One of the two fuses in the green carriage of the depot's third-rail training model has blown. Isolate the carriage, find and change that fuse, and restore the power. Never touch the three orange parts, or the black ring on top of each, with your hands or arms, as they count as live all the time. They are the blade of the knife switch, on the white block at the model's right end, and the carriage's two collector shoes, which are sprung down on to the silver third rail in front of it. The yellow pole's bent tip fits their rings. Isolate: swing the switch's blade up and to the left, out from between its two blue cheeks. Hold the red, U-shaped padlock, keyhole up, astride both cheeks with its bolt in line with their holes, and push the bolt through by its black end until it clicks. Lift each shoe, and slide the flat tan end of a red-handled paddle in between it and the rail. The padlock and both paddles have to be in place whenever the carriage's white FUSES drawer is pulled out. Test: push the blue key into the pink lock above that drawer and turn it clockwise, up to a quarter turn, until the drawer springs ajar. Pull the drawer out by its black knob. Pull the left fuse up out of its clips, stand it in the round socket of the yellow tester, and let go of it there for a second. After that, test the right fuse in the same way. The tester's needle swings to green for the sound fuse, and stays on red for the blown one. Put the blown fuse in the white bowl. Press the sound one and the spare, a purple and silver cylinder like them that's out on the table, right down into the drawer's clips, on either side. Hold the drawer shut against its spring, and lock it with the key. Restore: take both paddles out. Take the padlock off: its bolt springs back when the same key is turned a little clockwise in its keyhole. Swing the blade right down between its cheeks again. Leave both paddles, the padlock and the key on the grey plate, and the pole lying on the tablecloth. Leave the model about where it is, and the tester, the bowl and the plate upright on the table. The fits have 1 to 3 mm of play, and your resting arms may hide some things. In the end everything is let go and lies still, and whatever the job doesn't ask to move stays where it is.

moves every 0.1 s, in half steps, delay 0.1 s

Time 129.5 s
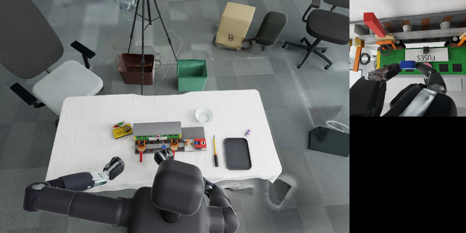C563 R494773339508550586400500509027e563773281 L431768322482558580597499523027e391687268

R475498514e451512485
R480498510497502500490e453514478
R482504503494502502490
R488500507
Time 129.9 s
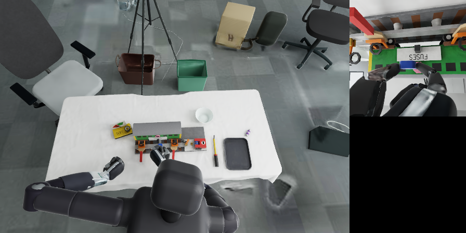C563 R490772341509552585401500511027e556774280 L431768322482558580597499523027e391687268

R488500507497502500490
R488500507e474502492
R488500507e476504491
R490502503497502502490
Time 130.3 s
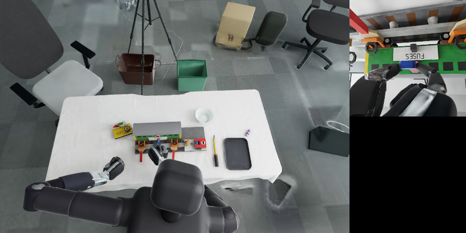C563 R488772343510553584401500512027e552774280 L431768322482558580597499523028e391687268

R494502502
hold
hold
hold
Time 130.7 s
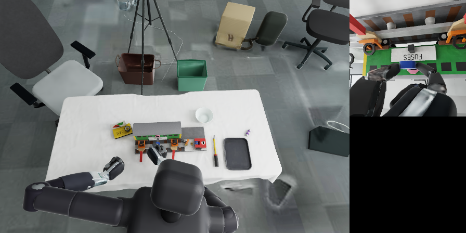C563 R487772343510554584401499513027e550775279 L431768322482558580597499523028e391687268

hold
R499500506
R500500510
R498498511
R498498511
R497500512
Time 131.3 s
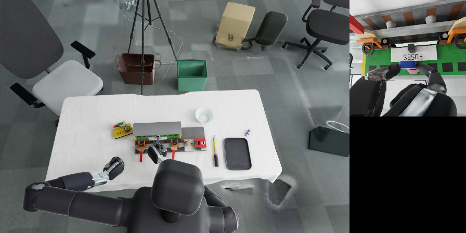C563 R487772345511554584401499513027e549774280 L431768322482558580597499523028e391687268

R498500507
R498500507
R498500511
R499500508
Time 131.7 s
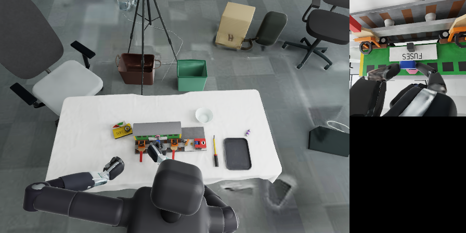C563 R487772347510553584401499513027e549773282 L431768322482558580597499523028e391687268

R500500507
R500500510
R499500508
R499502508
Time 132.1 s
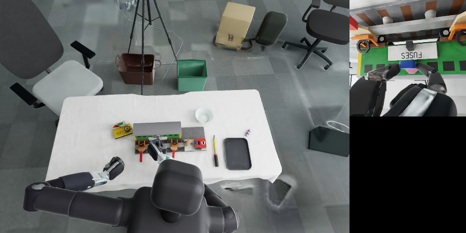C563 R487772349510554584401499513027e549773283 L431768322482558580597499523028e391687268

R498502511
R500500507
hold
hold
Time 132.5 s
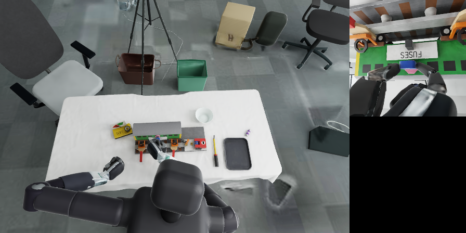C563 R486772350510554584401499513027e549772283 L431768322482558580597499523028e391687268

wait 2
R499500498
hold
R500500497499498516490
R502500499499498531490
R502502499498500537490
R502502499497502535490
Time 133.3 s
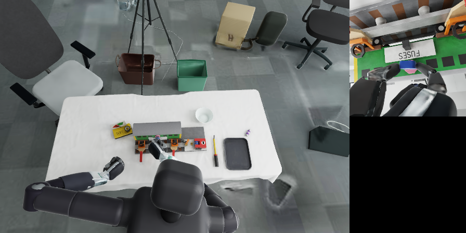C563 R486772350500555583403481512027e551774281 L431768322482558580597499523028e391687268

R502502499497500535490
R502502499498500537490
R502502499498500537490
R502502499498500537490
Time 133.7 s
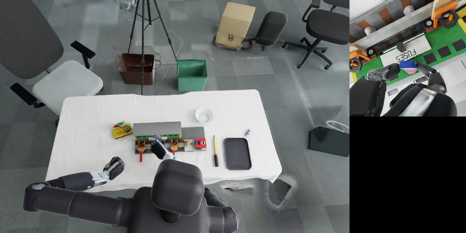C563 R487772350487555582410459513026e552776277 L431768322482558580597499523028e391687268

R502502499498500537490
R503502498497500535490
R502502499497500535490
R502502499498502537490
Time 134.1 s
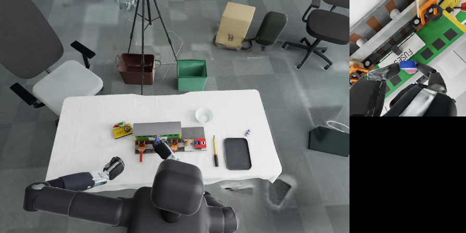C563 R487773350470550581426434513026e552778271 L431768322482558580597499523028e391687268

R502502499498502537490
R502502499496500538490
R503502500498500537490
R503502500497502535490
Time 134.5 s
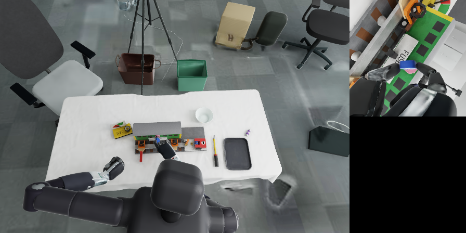C563 R487773350457541580447416514026e551779267 L431768322482558580597499523028e391687268

R500502500497502510490
R500502500501502484490
R500500487500500487490
R502500476
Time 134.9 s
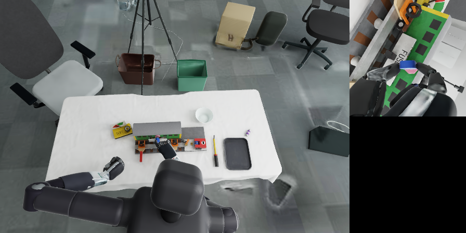C563 R487773350457541581448416516026e551779265 L431768322482558580597499523028e391687268

R502500473
R501500484
R500500487
R501500484
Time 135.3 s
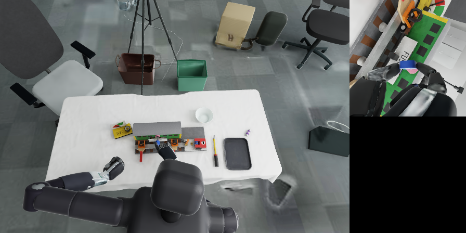C563 R488773345457542580448416516026e552780262 L431768322482558580597499523028e391687268

R501500484
R500500487
R500500487
R500500487
